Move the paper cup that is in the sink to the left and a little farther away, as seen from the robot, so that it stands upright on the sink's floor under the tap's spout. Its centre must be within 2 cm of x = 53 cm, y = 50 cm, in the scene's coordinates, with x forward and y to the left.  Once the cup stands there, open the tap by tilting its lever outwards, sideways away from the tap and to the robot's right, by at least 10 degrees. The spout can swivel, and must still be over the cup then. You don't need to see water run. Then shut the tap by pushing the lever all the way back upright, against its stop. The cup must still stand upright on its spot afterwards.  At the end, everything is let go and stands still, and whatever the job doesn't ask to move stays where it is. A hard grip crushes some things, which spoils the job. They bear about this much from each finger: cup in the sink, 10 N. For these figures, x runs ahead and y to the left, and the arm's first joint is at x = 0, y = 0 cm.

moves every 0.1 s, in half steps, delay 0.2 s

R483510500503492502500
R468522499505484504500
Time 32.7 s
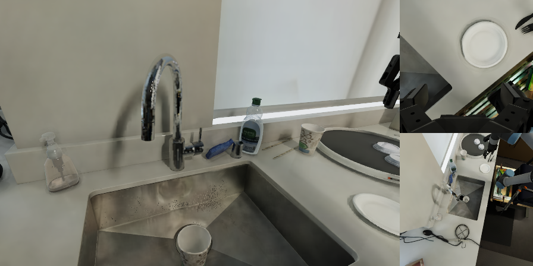C525 R613528346501600499594498466085

R440542498510468507500
R422554498513458509500
R402566496517444514500
R395572496518440516500
R393574494520436517500
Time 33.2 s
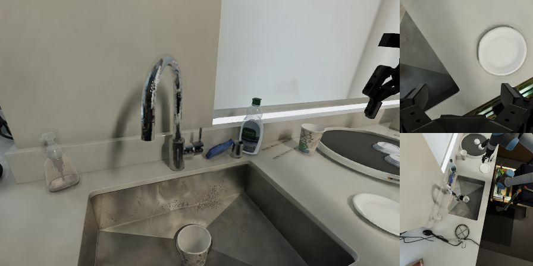C525 R602535346496600506599505486085

R396572494520436517500
R399568493520434517500
R400568495519436514500
R401570493519436514500
R401570493519436514500
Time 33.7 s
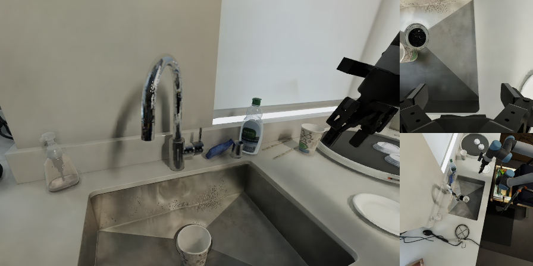C525 R579550345478596515592516537085

R403570491520436517500
R401570493518436516500
R401570493518436516500
R399572493519436514500
R398574491520436517500
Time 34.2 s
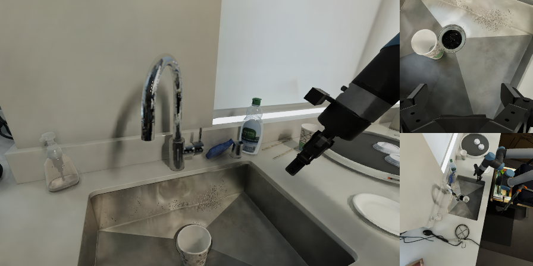C525 R556565345458590514560515579085

R394576490518436516500
R392582489518436516500
R392588489517436514500
R412604488514442515500
R429616488508446513500
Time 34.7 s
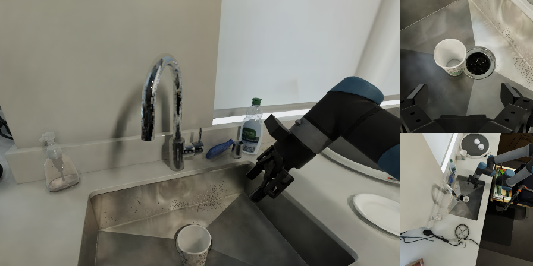C525 R532582344443582503513505599085

R455616487502458511500
R469606488499466509500
R485578489498478506500
R490558493499482504500
R495528496500492503500
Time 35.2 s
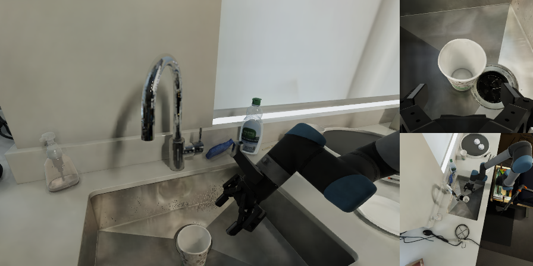C525 R519605341437576485477500597085

R498514499
hold
hold
hold
hold
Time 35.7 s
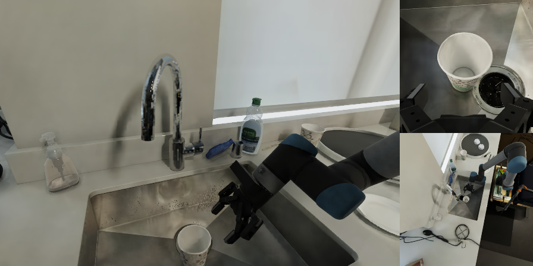C525 R518611341437575482472499596085

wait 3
R490512497
R477526494
R465540490
R462542487
R461540489
R464538489
R467534491
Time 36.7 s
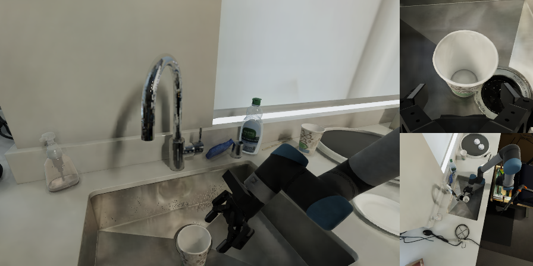C525 R513618339437575482472500596085

R470534491
R471528492
R473526493
R482514494500498500491
R490506497500498500491
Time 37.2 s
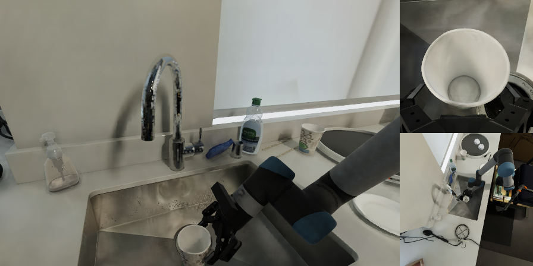C525 R507625337437575482472500596085

R497498498500498500492
hold
hold
R497498500
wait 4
R496494499
R490490497
R484484496
R482482494
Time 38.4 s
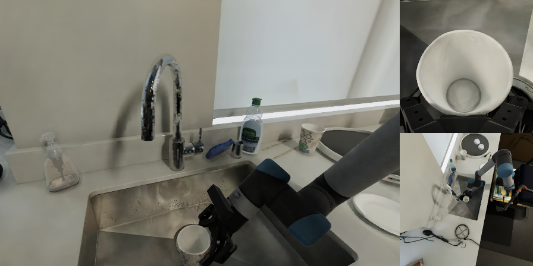C525 R505626337437575481471500596076

R482470494
R481460496
R487464498
R493476500
R500490500
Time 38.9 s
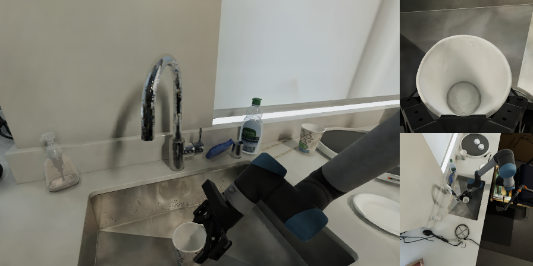C525 R501621335437575481471500596076

R500494500
hold
hold
R484498508
R468498517
R439498530
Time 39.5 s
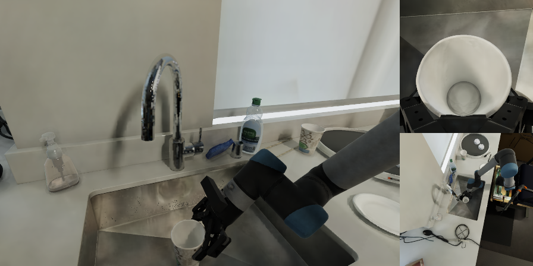C525 R500619335437575481471500596076

R426500538
R416500541
R422502540
R439504530
R454506523
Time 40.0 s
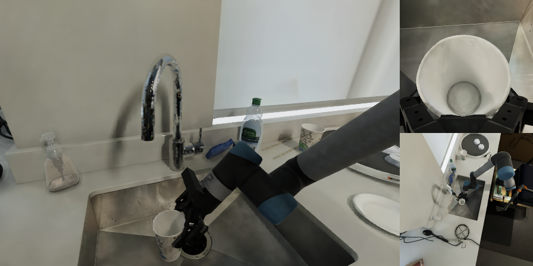C525 R486618343437575481471500596076

R479506509
R490506503
R501508498
R501506498
R501506498
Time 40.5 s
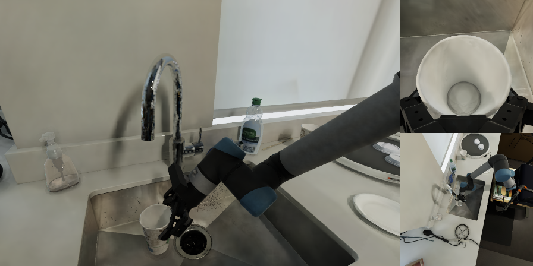C525 R478617347437575481471500596076

hold
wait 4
R500512500
R500522500
R500530500
R500530500
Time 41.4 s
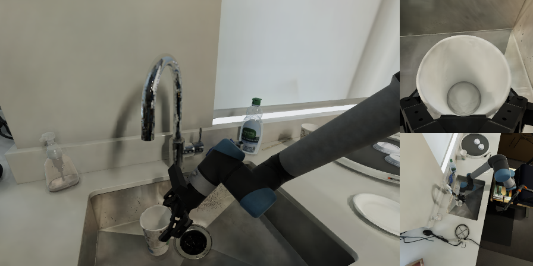C525 R478619346437575481471500596076

R503530500
R504528501
R508520503
R509512504
R508504503
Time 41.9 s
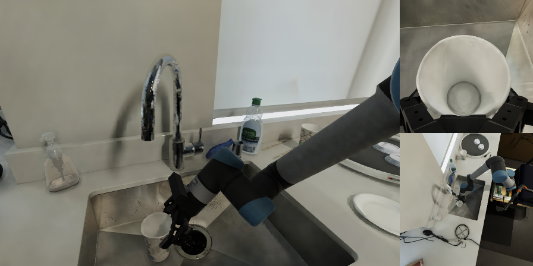C525 R478626346437575481471500596076

R505502504
R502500504500502500509
R502500504500502500509
R502500504500500500508
hold
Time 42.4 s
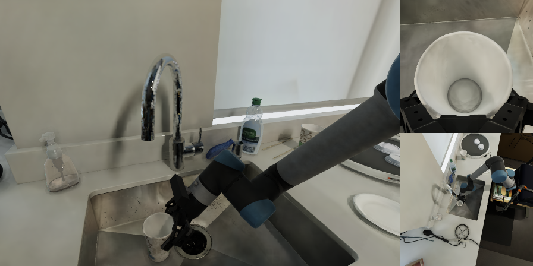C525 R479627346437575481471500596081

hold
hold
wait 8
R512484504
R524468508
R545444513
